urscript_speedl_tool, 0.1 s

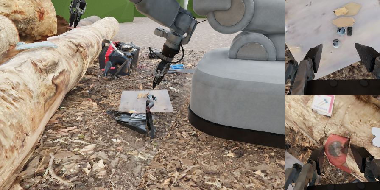R -321 97 1224, -28 93 -25, -63 2 78, 49. L 63 347 1105, -32 94 13, 38 0 92, 60. Camera 444, 0 34 94, 100 0 0

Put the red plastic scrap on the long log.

speedl(in_tool([0.129, 0.071, 0.066, 0.13, -0.18, -0.26]), a=5) # right
rq_move(160) # right
speedl(in_tool([0.000, 0.000, 0.000, 0.00, 0.00, 0.00]), a=5) # left
rq_move(103) # left
